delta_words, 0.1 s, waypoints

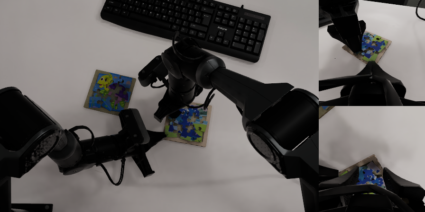R 41 831 287, 0 100 -9, 67 7 74, 53. L -7 837 212, 78 53 33, 39 0 -92, 0. Camera 852, -1 94 33, 100 1 0

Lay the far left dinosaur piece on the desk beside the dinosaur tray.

R right 1 down 3 tipaway 0 close 5 L left 2 down 4 near 1 tipnear 1 tipleft 2
